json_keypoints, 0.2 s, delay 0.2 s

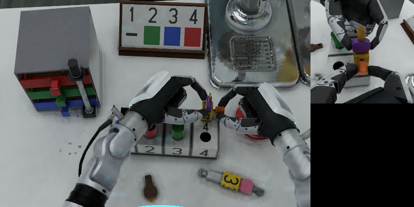R 378 -114 90, 13 87 -48, 99 -16 -1, 15, tips 11 117 166, 7 153 174, -1 112 105, -22 117 102, -41 128 102. L 381 -77 108, -9 -96 -26, 100 -10 1, 25, tips 13 113 162, 20 159 175, 17 111 102, 38 117 97, 57 126 93. Camera -18 -4 843, 48 3 -88, 2 -100 -3
{"right": {"points": [361.7, -217.8, 147.9, 360.2, -111.0, 90.4, 395.2, -116.5, 90.1], "thumb": [11.4, 116.8, 166.3], "index": [7.1, 153.0, 174.0], "middle": [-1.2, 112.1, 104.5], "ring": [-21.9, 117.0, 101.8], "little": [-41.1, 127.6, 102.2]}, "left": {"points": [392.0, 38.3, 139.3, 403.5, -79.2, 108.3, 359.0, -74.9, 107.8], "thumb": [13.3, 112.7, 162.0], "index": [19.8, 159.4, 175.4], "middle": [17.0, 111.5, 101.6], "ring": [37.8, 117.2, 96.8], "little": [57.0, 125.6, 93.5]}}

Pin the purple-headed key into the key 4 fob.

{"right": {"points": [362.0, -216.2, 147.8, 367.7, -110.5, 90.4, 387.4, -113.5, 90.3], "thumb": [11.4, 116.5, 166.4], "index": [7.1, 152.2, 173.7]}, "left": {"points": [392.2, 38.2, 139.4, 391.2, -78.0, 108.1, 371.3, -76.1, 107.9], "thumb": [13.3, 112.2, 162.1], "index": [19.8, 159.5, 175.5]}}
